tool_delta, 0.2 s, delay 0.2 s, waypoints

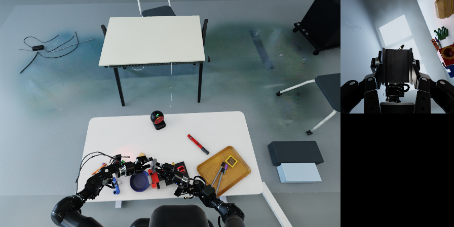R -102 1127 275, -90 -11 42, -28 89 -35, 52. L -140 1122 300, 82 44 37, 29 -88 38, 63. Camera 1292, -2 87 49, 100 2 0

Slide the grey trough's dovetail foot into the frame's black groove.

R496502496489490474460 L561545447505542506501
